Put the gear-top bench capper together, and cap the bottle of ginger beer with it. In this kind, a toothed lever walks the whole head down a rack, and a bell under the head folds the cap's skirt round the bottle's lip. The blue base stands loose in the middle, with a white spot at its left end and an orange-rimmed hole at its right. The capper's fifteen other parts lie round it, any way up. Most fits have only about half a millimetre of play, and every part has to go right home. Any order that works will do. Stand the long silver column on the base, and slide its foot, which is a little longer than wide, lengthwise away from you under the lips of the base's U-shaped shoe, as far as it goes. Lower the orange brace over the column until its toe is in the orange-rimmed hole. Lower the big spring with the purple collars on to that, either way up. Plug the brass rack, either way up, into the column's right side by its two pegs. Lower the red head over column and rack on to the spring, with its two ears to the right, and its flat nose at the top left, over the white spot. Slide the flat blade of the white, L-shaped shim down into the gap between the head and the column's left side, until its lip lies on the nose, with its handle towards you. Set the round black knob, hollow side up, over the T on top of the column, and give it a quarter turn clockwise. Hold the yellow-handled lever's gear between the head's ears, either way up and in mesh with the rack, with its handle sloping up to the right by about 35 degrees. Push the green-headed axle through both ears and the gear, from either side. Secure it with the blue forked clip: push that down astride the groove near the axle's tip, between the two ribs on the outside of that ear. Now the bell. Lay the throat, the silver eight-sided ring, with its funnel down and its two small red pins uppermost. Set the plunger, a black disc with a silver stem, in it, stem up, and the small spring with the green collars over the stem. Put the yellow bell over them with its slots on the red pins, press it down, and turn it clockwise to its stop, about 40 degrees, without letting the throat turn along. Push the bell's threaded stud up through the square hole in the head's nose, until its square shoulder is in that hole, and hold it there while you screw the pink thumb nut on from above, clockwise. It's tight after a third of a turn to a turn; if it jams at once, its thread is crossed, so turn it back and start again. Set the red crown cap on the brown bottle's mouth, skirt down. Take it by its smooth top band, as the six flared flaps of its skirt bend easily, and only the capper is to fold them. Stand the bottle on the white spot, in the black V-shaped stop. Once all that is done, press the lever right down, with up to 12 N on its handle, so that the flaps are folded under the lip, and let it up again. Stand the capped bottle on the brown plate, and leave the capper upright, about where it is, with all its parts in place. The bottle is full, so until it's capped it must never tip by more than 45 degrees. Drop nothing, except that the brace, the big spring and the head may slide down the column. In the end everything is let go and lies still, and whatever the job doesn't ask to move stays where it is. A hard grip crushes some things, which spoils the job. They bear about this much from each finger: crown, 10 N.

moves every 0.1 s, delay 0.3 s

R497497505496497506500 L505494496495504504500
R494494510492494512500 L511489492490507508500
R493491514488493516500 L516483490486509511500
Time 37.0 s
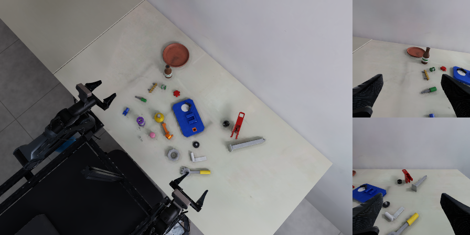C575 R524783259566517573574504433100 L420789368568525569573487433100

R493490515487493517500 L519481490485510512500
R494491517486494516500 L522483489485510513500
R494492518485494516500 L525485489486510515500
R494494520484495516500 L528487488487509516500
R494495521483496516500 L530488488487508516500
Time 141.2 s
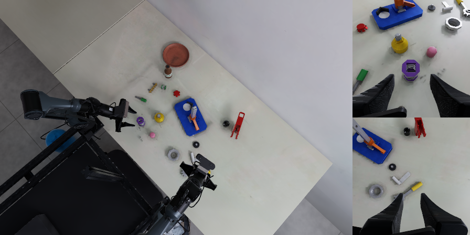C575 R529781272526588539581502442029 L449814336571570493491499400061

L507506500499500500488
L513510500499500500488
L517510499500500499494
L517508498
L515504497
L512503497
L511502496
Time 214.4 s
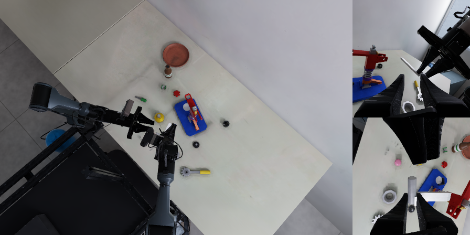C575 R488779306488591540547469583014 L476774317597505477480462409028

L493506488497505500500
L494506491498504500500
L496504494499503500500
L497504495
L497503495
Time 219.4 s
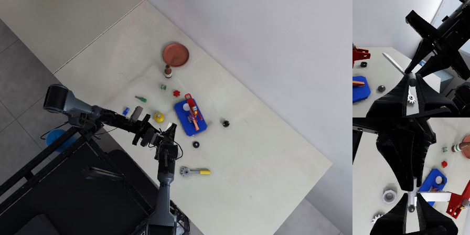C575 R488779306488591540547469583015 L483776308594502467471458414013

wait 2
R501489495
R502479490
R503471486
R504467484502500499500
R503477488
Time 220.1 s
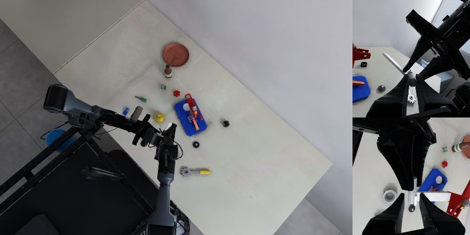C575 R488778306488591540547470583025 L483777308594502467471458414013

R502488493
R502495497
R502497498
R502497498
R502496498
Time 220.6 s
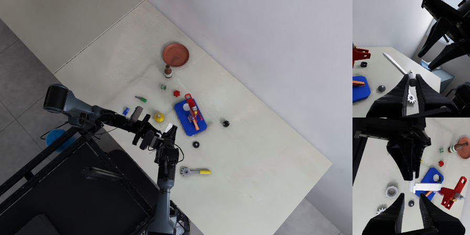C575 R488770302488591541547469583025 L483777308594502467471458414013

R502497499
R501498499
hold
hold
hold
hold
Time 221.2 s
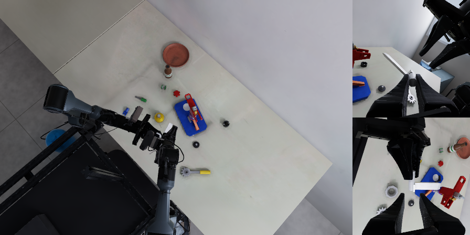C575 R488769302488590541547468582025 L483777308594502467471458414013

R512504492501507502500 L504493504493497500490
R523507483501514504500 L507487509486495499490
R522509484501514504500 L507486509487495499490
R523511483501515505500 L508484510485494498490
R525511481502517507500 L509482511483493498490
R520509485502515506500 L507484509485495498490
R521510484502515506500 L508484509484495498490
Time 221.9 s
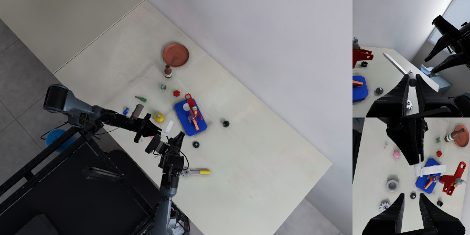C575 R496770296493590543557468576025 L485774311596499472475448418013

R525511482503517506500 L509483510482494497490
R520510485502514506500 L507486508485495497490
R522511484502515506500 L508487509484494497490
R525511482503516506500 L509487510483493498490
R520510485502513505500 L507488508486495498490
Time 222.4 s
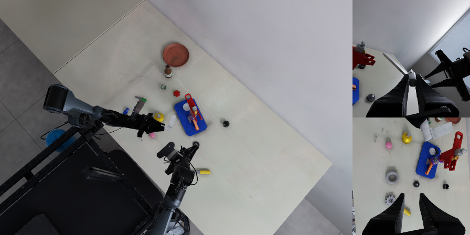C575 R507773288498589546575471559025 L488768316598492482481431430013

R522510484503514505500 L507489510485494498490
R525511482503516505500 L509490511483494498490
R521510485503514505500 L507492508486495499490
R522510485503514505500 L508492509484494499490
R526511482503516506500 L509492510483494499490
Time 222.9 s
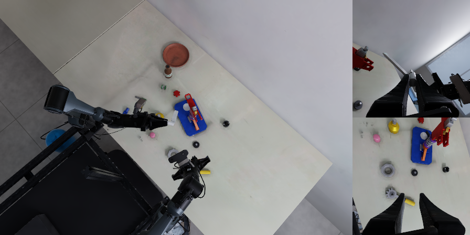C575 R517776280503588548588475541025 L492764320599487493485418445012

R521509486502514505500 L508495508486495499490
R510507493502507503500 L508496509484494499490
R502506500501503502500 L510496510482493499490
R500505502 L511495512479493499490
R500504503 L512497515477492499490
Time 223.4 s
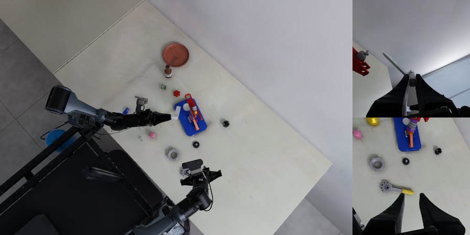C575 R527779272509587549595479521025 L495760324598484506487408463012

R499504503 L512499514477492500490
R499504502 L512500513477492500490
R499504502 L512501512477492500490
R499503502 L512503513477492499490
R500502502 L512504512477492499490
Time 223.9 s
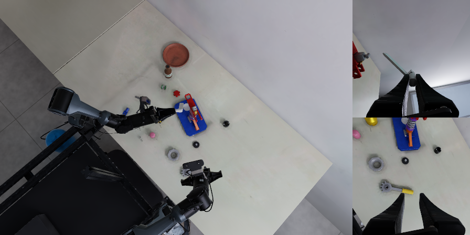C575 R528779272509587549596479520025 L500758331596485523487401491012

L512505512477493499490
L512506512477493499490
L512507512477493499490
L512509513477492500490
L512510513477492500490
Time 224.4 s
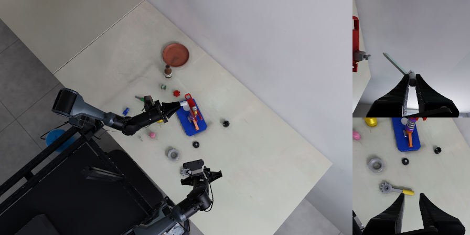C575 R528780273509586550596479519025 L505758337592493539483404522012

L512511514477492500490
L512512515477492499490
L512514515477492499490
L512514514478492499490
L509511509485495500490
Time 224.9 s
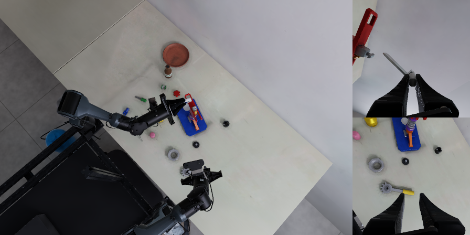C575 R528780273509586549596480519025 L510760342586506551477416549012

L506511502492498500490
L504511497
L503511494
L502507495
L502506496
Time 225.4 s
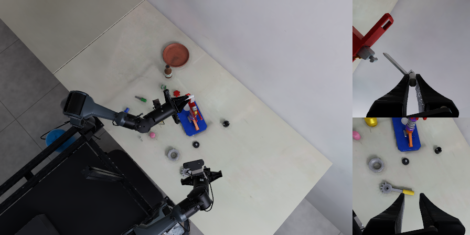C575 R528780273509586549596480519025 L513765346581517557470429564012

L502507495
L502508494
L501508494503502501490
L501506495503502501490
L500504496503501501490
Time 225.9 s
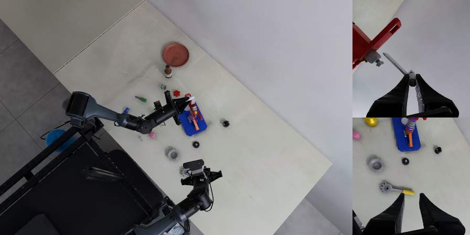C575 R528780273509586549596480519025 L514769346580518557469431566012

L499503497
L499502497
L499502497
L499502497
L500502498
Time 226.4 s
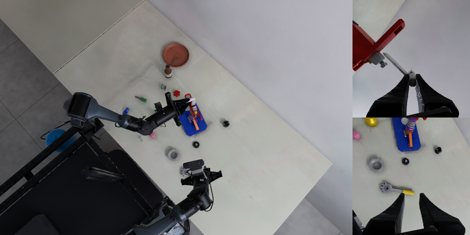C575 R528780273509586549596480519025 L514770345580518557469431565012

hold
hold
hold
hold
hold
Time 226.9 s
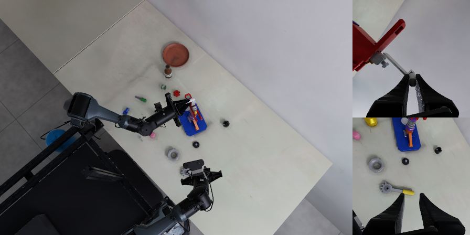C575 R528780273509586549596480519025 L514770344581517556470430564012

L500500498
L500500497
L500500498
hold
L501501498
L502502497
L501505499
L501506501
L500506502
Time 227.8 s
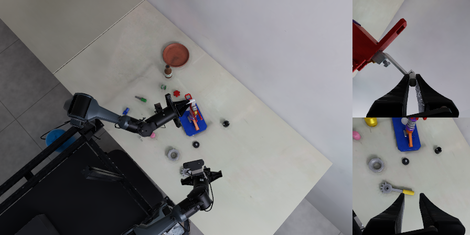C575 R528780273509586549596480519025 L514771343581517556471429564012

L500507502
L500508502
L500509502
L500510503
L500509503
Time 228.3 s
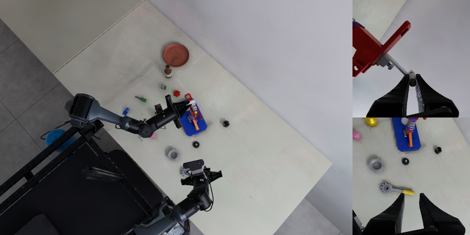C575 R528780273509586549596480519025 L514773343581517556470429564012

L500506502
L500503502
L500502502
L500502502
L500502502
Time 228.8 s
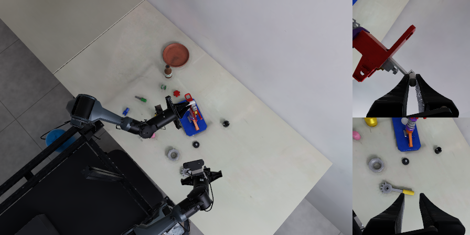C575 R528780273509586549596480519025 L514776343581517556470429564012

L500501502
L500501502
hold
L500506499
L500512497
L500516498
L501517499
L500517499
L500517499
L500514499
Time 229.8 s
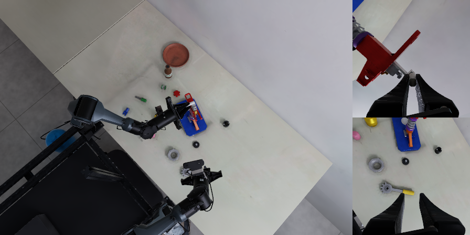C575 R528780273509586549596480519025 L515780343581517556470430564012

L500510499
L500508499
L500507499
L500504499500500499514
L500501499500500499511
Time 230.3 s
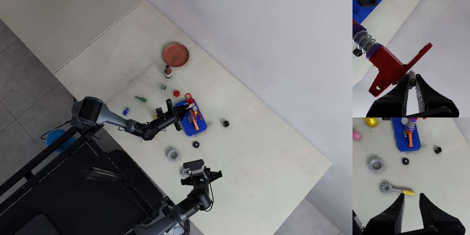C575 R528780273509586549596480519025 L515787343581518556471429564013

L499501499500500500507
hold
hold
hold
L493498495
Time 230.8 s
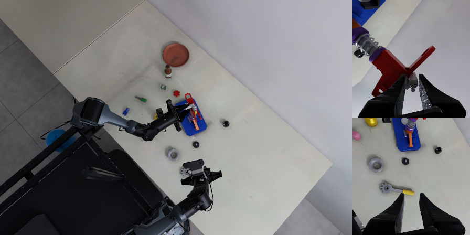C575 R528780273509586549596480519025 L515788343581518556470429564023

L488497491
L486496490
L490494494
L491495496
L491496497
L490495497
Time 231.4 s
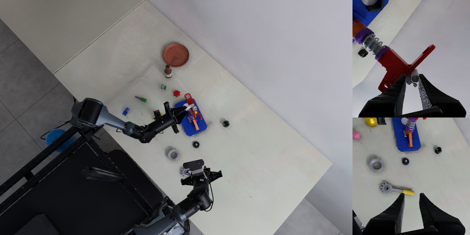C575 R528780273509586549596480519025 L512788340581517556472428564023

L490495497
L491495497
L491495496
L493496498
L495496500
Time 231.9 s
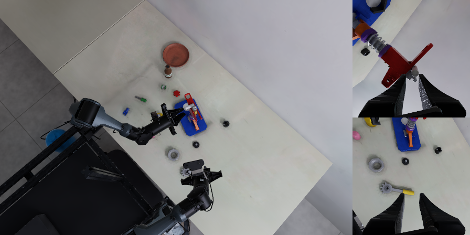C575 R528780273509586549596480519025 L509787338581517556472428564023

L497497501
L497497501
L498497501
L498497502
L498497502
L499498501
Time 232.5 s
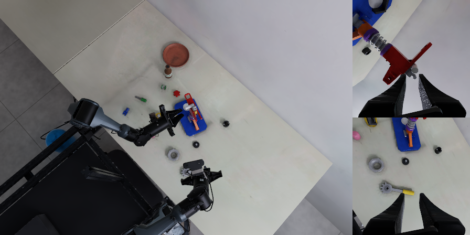C575 R528780273509586549596480519025 L507787337581517556471429564023

hold
hold
hold
L499504490502507504500
L498507480504513508500
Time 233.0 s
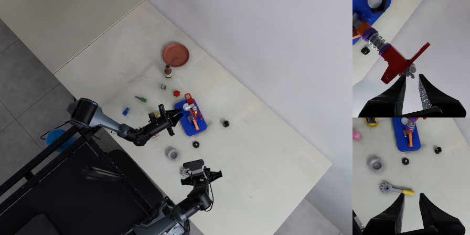C575 R528780273509586549596480519025 L506786337581517556470429564023

L504510467506519510500
L511510458507522510500
L515510454507524510500
L516510453508524510500
L516508452508524509500
L516506451509524508500
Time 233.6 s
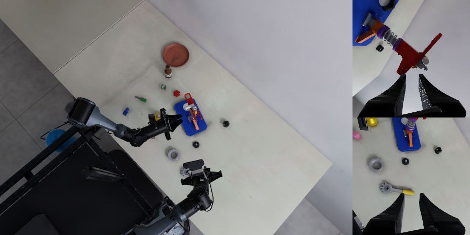C575 R528780273509586549596480519025 L507789329588523543489423563023

L516507451509523507505
L515510451510523507505
L513512452511523507500
L511512453511523508500
L509512455512523507500
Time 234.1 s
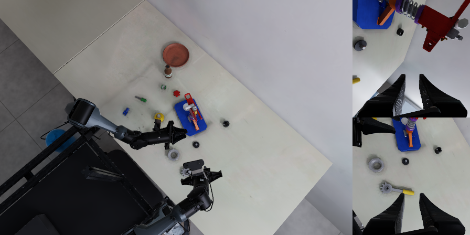C575 R528780273509586549596480519025 L512792312594530517516417553025

L507512456512522507500
L505512457513522506500
L504513458514522506500
L503513460514522506500
L502514462514521506500
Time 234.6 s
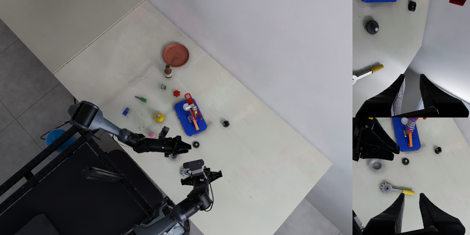C575 R528780273509586549596480519025 L516796295592538494537413532027

L501514464515521505505
L500515466515521505505
L499515469516521504500
L498516471516520504500
L498516474517520504500
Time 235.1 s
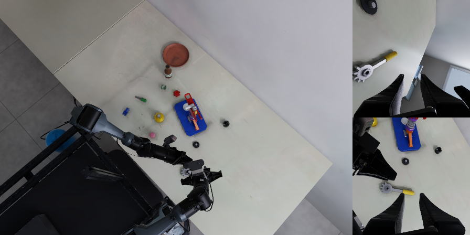C575 R528780273509586549596480519025 L516800281585547477549413504030

L498516475517519504500
L497516478518519504500
L497516481518519503500
L497516484518518503505
L498516486519518503505
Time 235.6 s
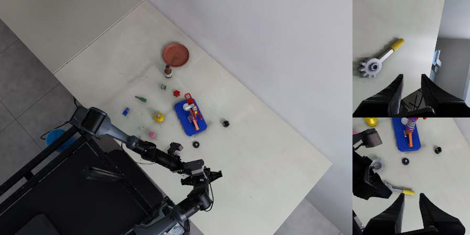C575 R528780273509586549596480519025 L516806271575557466550418472031

L499516489519517503500
L499516491519517502500
L499516494520517502500
L500516496520516502500
L501515499521515502500
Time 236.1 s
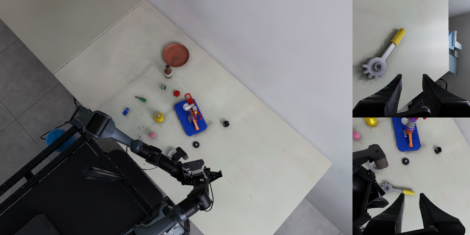C575 R528780273509586549596480519025 L515811265564568464542430442035

L501514501521515502500
L503513504521515501500
L504512506521514501500
L505511509522513501500
L505510511523512501500
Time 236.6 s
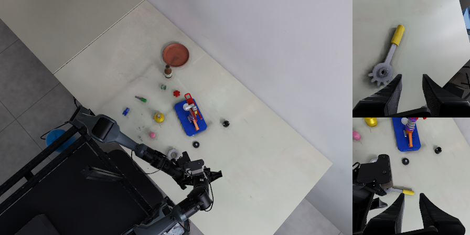C575 R528780273509586549596480519025 L515816264555578470528449418035

L506508512522511501500
L506507513520510501500
L505505511516507501500
L505504511514506501500
L504503510513505501500
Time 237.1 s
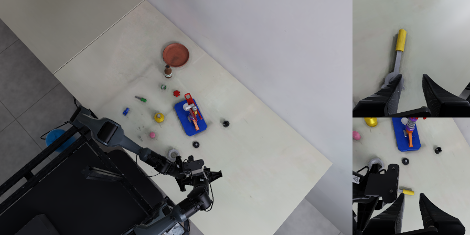C575 R528780273509586550596480519025 L517820267550585484511475404035

L504502510513504501500
L503501508509502500500
L502501505505501500500
L501501503
L501501502
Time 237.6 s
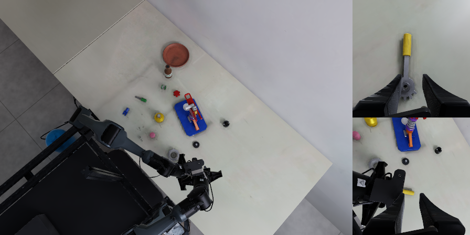C575 R528780273509586550596480519025 L519821270549587494503492400035

L501501502
L501501502
L501501502
hold
hold
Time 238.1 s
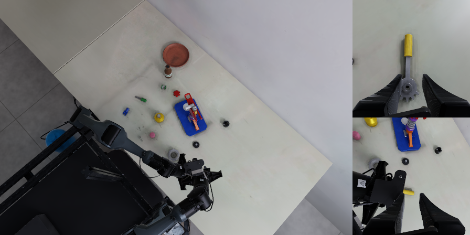C575 R528780273509586550596480519025 L519821271549587495501494400035

hold
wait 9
R496487512505502505500
R493473525510505509500
R491462535514508512505
R490457538516509514505
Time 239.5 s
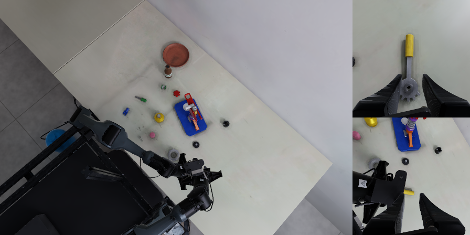C575 R528780273508586550596480519025 L519821271549587497502495400035

R489457538516509514500
R489457538515508514500
R489457539515508514500
R490456539516509514500
R491456539516509514500
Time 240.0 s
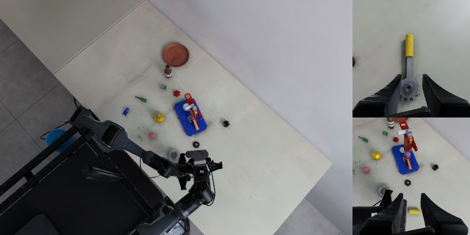C575 R525767287501576564600494505030 L519821271549587497502495400035

R492455539516510513500
R495467527512507508500
R499480514507504504500
R501490505503501501500
R501493502
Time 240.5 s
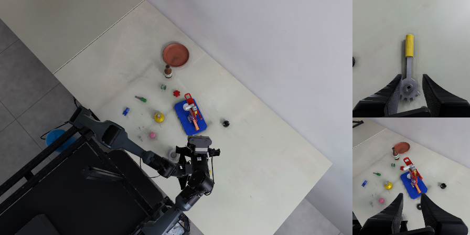C575 R520751302496562578599513494030 L519821271549587497502495400035

R501493501
R501493501
R501495501
R500497500
hold
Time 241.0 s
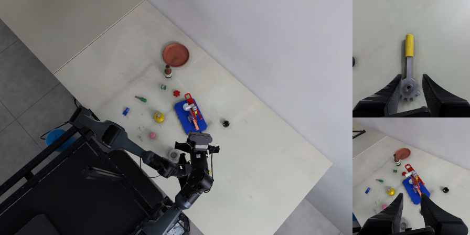C575 R520749305496560580598516493030 L519821271549587497502495400035

hold
hold
L505508502502500499489
L509514504503501499489
L510517505503501499494
L509515504502501499500
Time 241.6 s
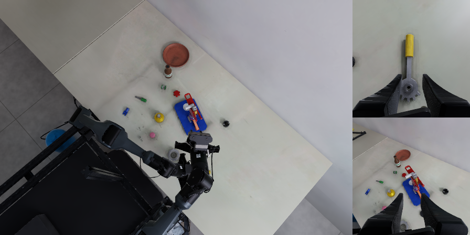C575 R520748305497559581598516493030 L520821271549587497501495400033

L509510503502501498500
L510506502
L510505501
L509504501
L508505501
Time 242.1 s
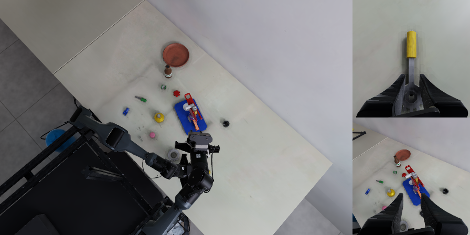C575 R520748305496559581598516493030 L521828272548588500500500400025

L508505502
L508504502
L507502502
L506500502
L505498502
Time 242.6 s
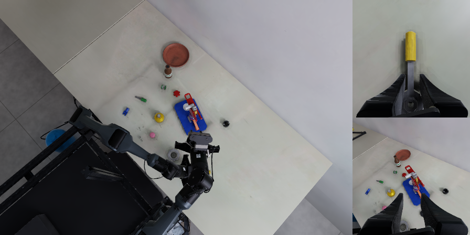C575 R520748305496559581598516493030 L523831272549587500500500400025

L505498502
L505498502
L504499502
L502499501
hold
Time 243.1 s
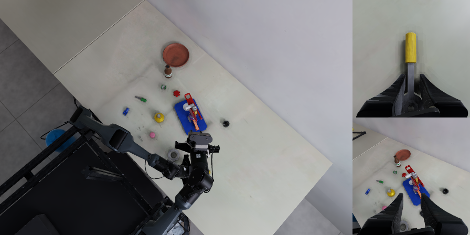C575 R520748305496559581598516493030 L524831272549587500500500400025

hold
hold
L500500500500500500475
L499500500500500500475
L500500500500500500490
